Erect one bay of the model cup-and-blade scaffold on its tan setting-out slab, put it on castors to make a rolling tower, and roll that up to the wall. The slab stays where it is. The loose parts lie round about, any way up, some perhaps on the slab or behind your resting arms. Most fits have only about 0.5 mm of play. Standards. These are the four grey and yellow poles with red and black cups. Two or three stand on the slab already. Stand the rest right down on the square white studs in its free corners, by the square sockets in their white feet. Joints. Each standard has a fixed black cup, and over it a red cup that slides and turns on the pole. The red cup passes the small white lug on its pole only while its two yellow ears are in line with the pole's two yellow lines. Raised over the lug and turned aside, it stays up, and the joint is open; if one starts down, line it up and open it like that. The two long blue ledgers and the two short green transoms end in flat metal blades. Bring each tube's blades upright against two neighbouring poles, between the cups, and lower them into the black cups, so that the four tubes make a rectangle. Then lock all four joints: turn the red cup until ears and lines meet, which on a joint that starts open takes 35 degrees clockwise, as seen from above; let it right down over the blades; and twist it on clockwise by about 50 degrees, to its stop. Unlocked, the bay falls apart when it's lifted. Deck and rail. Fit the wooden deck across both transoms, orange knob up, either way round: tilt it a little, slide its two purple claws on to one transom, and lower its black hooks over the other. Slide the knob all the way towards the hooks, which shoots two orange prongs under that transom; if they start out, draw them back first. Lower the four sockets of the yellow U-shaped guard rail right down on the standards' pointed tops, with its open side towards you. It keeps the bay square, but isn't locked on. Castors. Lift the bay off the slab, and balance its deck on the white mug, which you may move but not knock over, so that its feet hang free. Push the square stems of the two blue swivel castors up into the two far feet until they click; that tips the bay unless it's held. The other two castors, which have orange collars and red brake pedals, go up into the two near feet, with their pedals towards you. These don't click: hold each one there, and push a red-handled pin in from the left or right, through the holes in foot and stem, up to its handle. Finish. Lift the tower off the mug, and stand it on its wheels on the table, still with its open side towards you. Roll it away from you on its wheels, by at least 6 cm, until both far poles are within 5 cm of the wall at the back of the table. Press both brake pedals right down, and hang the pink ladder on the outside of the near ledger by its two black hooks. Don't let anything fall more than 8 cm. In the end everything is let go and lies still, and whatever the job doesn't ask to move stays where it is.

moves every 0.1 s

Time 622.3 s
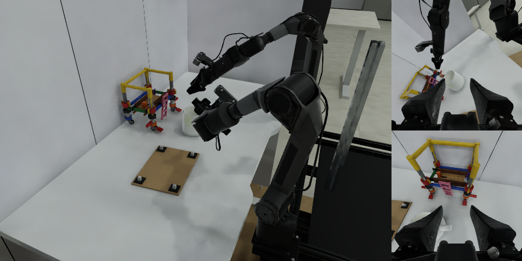C533 R494627519424564515519500598059 L515620460512534593573560468055

done
